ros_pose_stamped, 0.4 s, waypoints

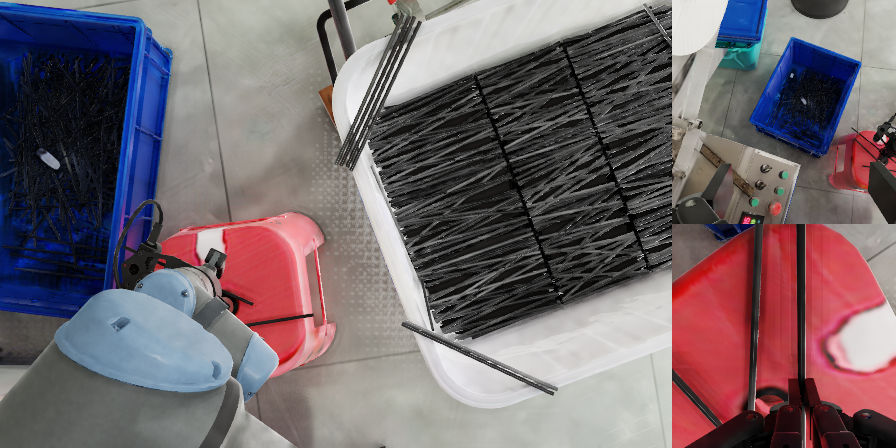R 463 -111 358, -1 0 -100, 72 -70 0, 5. L 381 273 1125, 50 0 -87, -3 -100 -1, 88. Camera 460 -351 1596, 2 2 -100, -34 -94 -2
right_pose: {position: {x: 0.4628, y: -0.1111, z: 0.3580}, orientation: {x: 0.922, y: 0.388, z: -0.003, w: 0.000}}
right_gripper: {position: 0.0054}
left_pose: {position: {x: 0.3814, y: 0.2729, z: 1.1247}, orientation: {x: -0.966, y: 0.017, z: -0.260, w: 0.002}}
left_gripper: {position: 0.0876}

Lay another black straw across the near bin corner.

right_pose: {position: {x: 0.4532, y: -0.1644, z: 0.4911}, orientation: {x: 0.921, y: 0.389, z: -0.003, w: 0.001}}
right_gripper: {position: 0.0052}
